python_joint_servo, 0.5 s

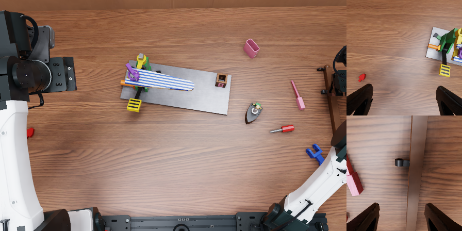R joints -32 129 113 -74 -2 -32, 376 -487 86, 3 1 -100, -2 -100 -1, 52. L joints 6 87 107 -81 2 3, 331 286 323, 48 3 -88, 6 -100 0, 69. Camera 27 32 912, 33 -1 -95, -2 -100 0
right.servo_j([-0.565, 2.245, 1.976, -1.284, -0.044, -0.552])
right.gripper.move(0.052)
left.servo_j([0.112, 1.517, 1.867, -1.419, 0.026, 0.050])
left.gripper.move(0.069)

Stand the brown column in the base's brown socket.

right.servo_j([-0.586, 2.302, 2.029, -1.294, -0.025, -0.532])
right.gripper.move(0.051)
left.gripper.move(0.070)
